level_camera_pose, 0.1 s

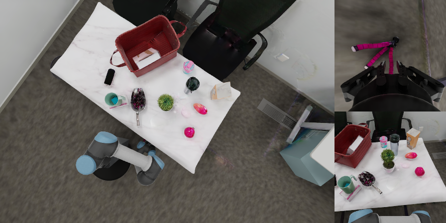R -160 1809 -217, -7 89 45, 58 -33 75, 36. Camera 1154, 1 100 4, 100 -1 0
R460952196493589545558467575036

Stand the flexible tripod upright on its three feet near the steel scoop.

R460956198493589545558467574036
